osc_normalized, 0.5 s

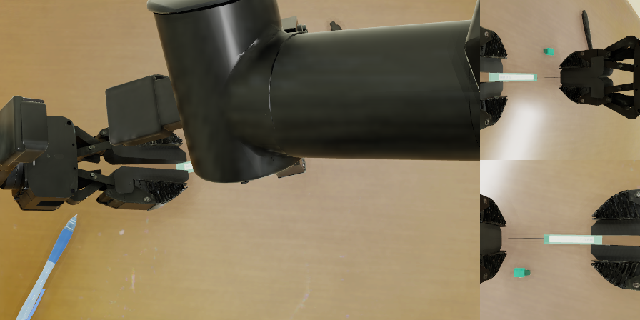R 378 -74 19, 1 0 -100, 97 24 1, 0. L 352 45 15, 17 -77 -61, -98 -22 -1, 10. Camera 156 -196 846, 24 20 -95, 9 -98 -18

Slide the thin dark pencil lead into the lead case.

[-0.010, 0.037, 0.002, 0.000, 0.000, 0.000, 1.00, 0.000, 0.000, 0.000, 0.000, 0.000, 0.000, 0.86]
